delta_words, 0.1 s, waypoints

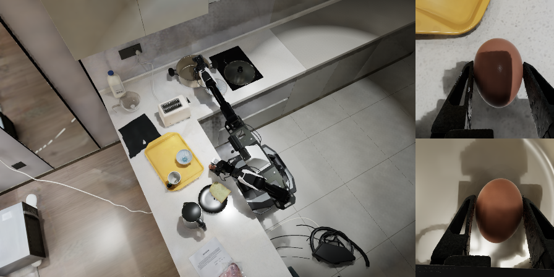R -89 1810 1621, -33 78 53, 85 0 53, 43. L 35 1827 742, -63 68 38, 52 1 85, 44. Camera 1865, 0 88 47, 100 0 0

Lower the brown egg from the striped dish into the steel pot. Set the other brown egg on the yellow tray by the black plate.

R down 29 away 2 tipnear 1 tipright 1 close 8 L left 2 down 19 away 10 cw 1 close 7
